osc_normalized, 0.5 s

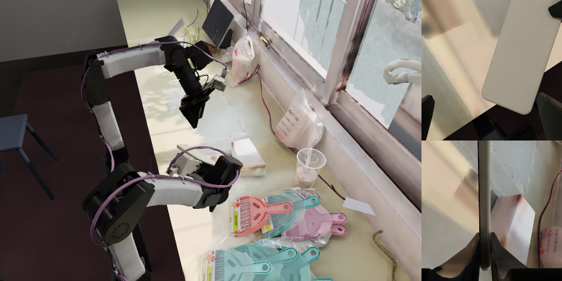R 299 51 137, 0 94 -34, 56 28 78, 8. L 301 196 221, 34 -47 -81, -43 -85 31, 86. Camera 107 -616 903, 20 70 -68, 96 -29 -1

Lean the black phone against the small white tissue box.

[0.115, 0.045, -0.093, -0.212, 0.441, -0.269, 1.00, 0.020, 0.037, 0.006, 0.011, -0.016, 0.060, -1.00]
